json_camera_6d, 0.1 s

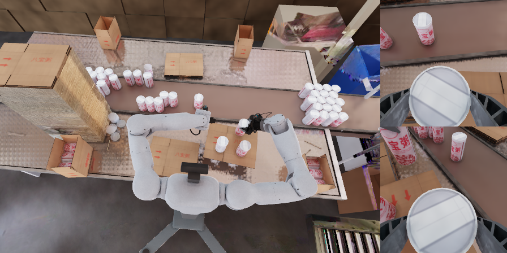R 328 -11 1255, -53 -2 85, 62 -69 37, 62. L 85 -44 1266, 9 -6 99, 98 19 -8, 62. Camera 1365, 1 -46 -89
{"right": {"position": [0.328, -0.011, 1.255], "rotation": [-0.573, -0.725, -0.381, 0.624, -0.688, 0.372], "gripper": 0.062}, "left": {"position": [0.085, -0.044, 1.266], "rotation": [0.188, -0.979, -0.075, 0.978, 0.193, -0.082], "gripper": 0.062}}

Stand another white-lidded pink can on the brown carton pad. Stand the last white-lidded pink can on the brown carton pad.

{"right": {"position": [0.374, 0.022, 1.237], "rotation": [-0.604, -0.688, -0.401, 0.567, -0.726, 0.391], "gripper": 0.021}, "left": {"position": [0.142, -0.022, 1.253], "rotation": [0.284, -0.954, -0.095, 0.947, 0.295, -0.130], "gripper": 0.021}}
